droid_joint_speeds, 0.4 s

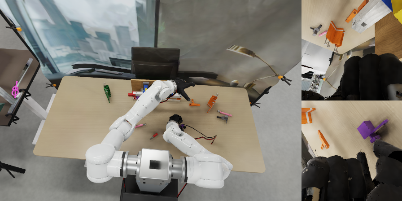R joints -78 -59 36 -108 -109 10 66, 387 -168 48, -3 -43 -90, -100 3 1, 24, tips -21 -135 203, -17 -163 197, -21 -125 110, -6 -125 109, 8 -117 98. L joints 43 -94 -48 -75 53 -2 -47, 513 -187 273, -26 -56 -79, 93 -35 -6, 93, tips -69 79 201, -51 215 202, -19 123 108, -9 124 93, 8 116 92. Camera -135 20 1262, 50 2 -86, 7 -100 2

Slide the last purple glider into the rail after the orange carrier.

[-0.25, 0.46, 0.38, -0.21, 0.59, 0.10, -0.60, 0.59, -0.014, 0.014, 0.005, -0.011, -0.017, 0.008, 0.000, 0.000, 0.000, 0.000, 0.000, 0.000, 0.000, 0.000, 0.000, 0.00, 0.00, 0.00, 0.00, 0.00, 0.00, 0.00, 0.00, 0.000, 0.000, 0.000, 0.000, 0.000, 0.000, 0.000, 0.000, 0.000, 0.000, 0.000, 0.000, 0.000, 0.000, 0.000]
